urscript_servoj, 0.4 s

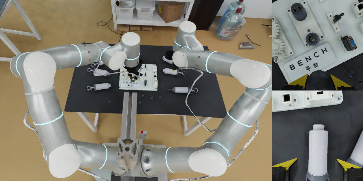R joints 31 -42 -24 102 -34 34 -46, 672 -268 92, -1 0 -100, 99 -13 -1, 57. L joints -31 -50 19 94 33 31 -11, 528 41 115, 0 0 -100, -49 -87 0, 32. Camera -95 20 1034, 49 0 -87, 4 -100 3
servoj([0.5481, -0.7278, -0.4227, 1.7843, -0.6003, 0.5897, -0.7981]) # right
rq_move(83) # right
servoj([-0.5354, -0.8681, 0.3274, 1.6464, 0.5804, 0.5433, -0.1892]) # left
rq_move(160) # left

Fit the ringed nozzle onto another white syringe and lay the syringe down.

rq_move(80) # right
servoj([-0.5789, -0.7871, 0.3331, 1.7982, 0.6096, 0.5887, -0.2500]) # left
rq_move(195) # left
